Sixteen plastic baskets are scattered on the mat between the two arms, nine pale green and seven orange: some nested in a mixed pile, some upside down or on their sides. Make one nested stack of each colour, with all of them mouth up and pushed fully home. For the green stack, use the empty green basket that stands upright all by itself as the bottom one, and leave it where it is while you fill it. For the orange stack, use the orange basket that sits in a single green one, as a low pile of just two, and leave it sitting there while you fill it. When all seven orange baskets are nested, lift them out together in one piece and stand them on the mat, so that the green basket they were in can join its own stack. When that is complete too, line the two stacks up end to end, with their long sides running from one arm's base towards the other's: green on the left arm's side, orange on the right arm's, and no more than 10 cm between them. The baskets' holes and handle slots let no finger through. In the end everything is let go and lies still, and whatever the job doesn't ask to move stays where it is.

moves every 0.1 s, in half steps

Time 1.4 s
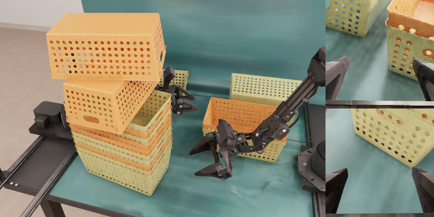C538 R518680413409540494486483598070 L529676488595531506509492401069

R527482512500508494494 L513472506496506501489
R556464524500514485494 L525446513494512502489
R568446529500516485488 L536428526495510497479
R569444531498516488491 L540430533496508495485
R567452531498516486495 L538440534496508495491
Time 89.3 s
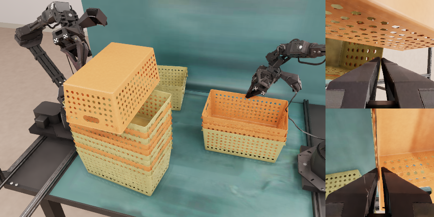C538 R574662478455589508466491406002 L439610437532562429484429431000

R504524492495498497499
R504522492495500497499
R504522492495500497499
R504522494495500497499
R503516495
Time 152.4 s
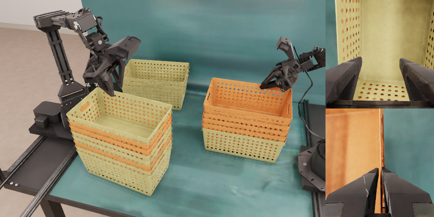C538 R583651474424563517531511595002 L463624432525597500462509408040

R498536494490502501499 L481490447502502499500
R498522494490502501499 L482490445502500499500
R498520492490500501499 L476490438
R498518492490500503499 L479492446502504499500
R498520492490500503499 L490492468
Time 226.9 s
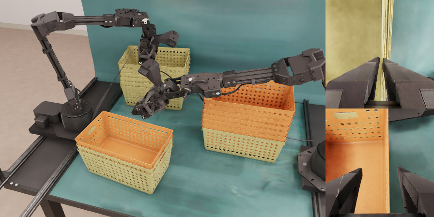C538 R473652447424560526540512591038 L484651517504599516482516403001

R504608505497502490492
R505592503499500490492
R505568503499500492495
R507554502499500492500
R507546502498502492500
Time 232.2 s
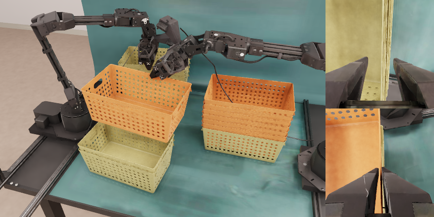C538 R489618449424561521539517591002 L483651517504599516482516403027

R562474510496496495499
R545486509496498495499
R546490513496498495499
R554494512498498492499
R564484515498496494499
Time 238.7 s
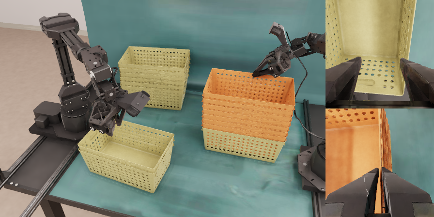C538 R575638476423562515532516594002 L459652421502599511462511408041

L488508470499502498500
L487506473
L489504478
L490504482
L490506482502502499500
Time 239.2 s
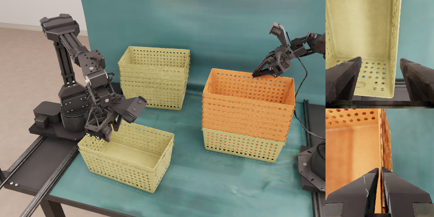C538 R575638476423562515532516593002 L457654417503599510461510409041

L491506480
L492504482
L493502490
L494502496
L497502497
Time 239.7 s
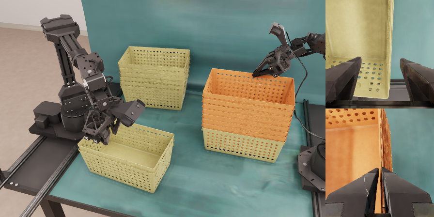C538 R575638476423562515532517593002 L457654415503599510460511409041

L497500497
L497502497
hold
hold
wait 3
L504528499
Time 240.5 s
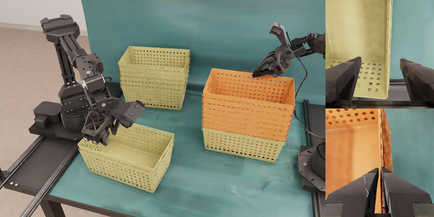C538 R575638476423562515532517593002 L456655414504599510460511409041

L508558498498498501500
L505560503
L504566505501498502493
L503576510503496501493
L503570510503496501491
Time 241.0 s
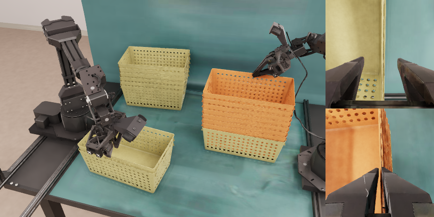C538 R575638476423562515532517593002 L457667412504600509460510409034

L502556512503498501494
L501532510
L500520513
L500512513
L502510512
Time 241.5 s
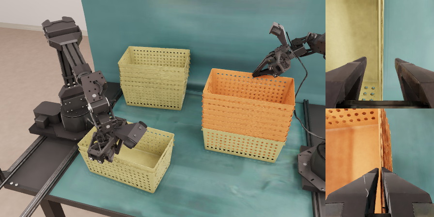C538 R575638476423562515532517593001 L457672412504600508460509409030

L502510512
L500508513
L499506511503498501471
L499504504503500501471
L501502504502500499484
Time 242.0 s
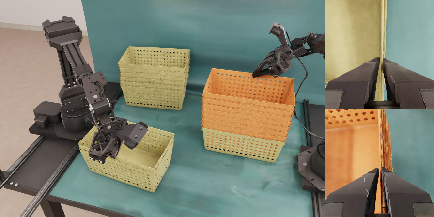C538 R575638476423562515532517593001 L457673414504599510461510409001

hold
hold
hold
L500484500
L500468500
L500446500
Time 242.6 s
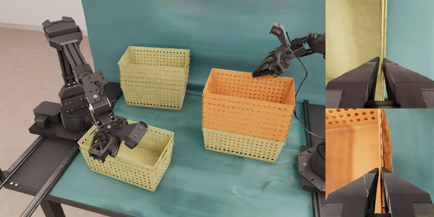C538 R575638476423562515532517593001 L457672415503599512461512409001

L502424493
L503396491493500498500
L503376491493502498500
L501374491493502498500
L500378494493502498500
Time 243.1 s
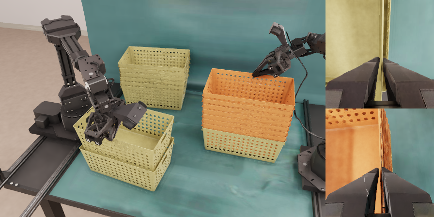C538 R575638476423562515532517593001 L457653415502599513462513409001

L501416496493502498500
L501452496493502498500
L501472496492502496500
L501478496495502497500
L501478496495502497500
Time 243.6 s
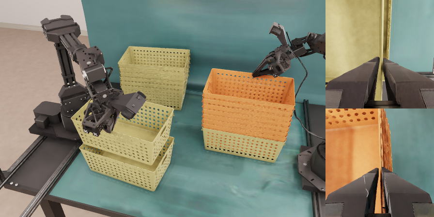C538 R575638476423562515532517593001 L457647415502599513462512409001

L500480494492502496500
L499484496495502497500
L501488497
L499494498
hold
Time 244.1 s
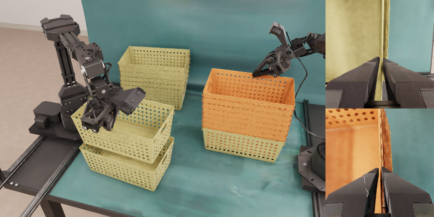C538 R575638476423562515532517593001 L458644414503599510461511408001

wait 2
R497498499501500502526 L510488524502498499500
R500500500500500500526 L518474549504496499500
R498498501500500500518 L520472550504496499500
R498482501 L525472557506494498500
R498468501 L524472564506494498500
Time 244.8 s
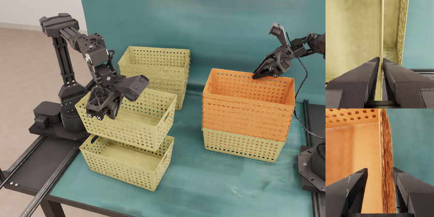C538 R575638475424563514532518593026 L461639423504599512462512408001

R499454503 L528466573506494498500
R497460503 L523476558506494498500
R502460506 L520478557504494501500
R506458506504498501500 L520474563504496501500
R512454511 L525466572504494499500
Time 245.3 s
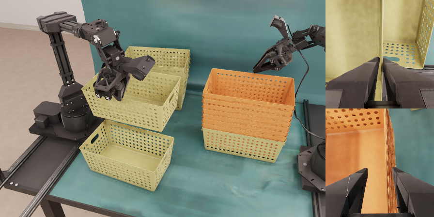C538 R575631475423563513530518594026 L465631436504599514464515408001

R511460513505500503500 L521474554504494499500
R518462517505498503510 L520476555504494499500
R526464521504498501510 L519474561503494501500
R531462526504498501506 L524468574502492499500
R524470522 L522476556502492499500
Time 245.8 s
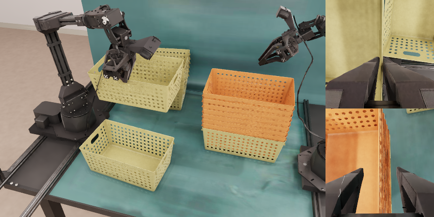C538 R580625477423563512529517594035 L469624449505599515468516407001

R527484525504496501507 L520478555503494501500
R536494526504494501507 L519476561503494501500
R544498532505494503500 L524472574503492501500
R536496526 L518478557502492499500
R536500526505496503507 L518480555503494501500
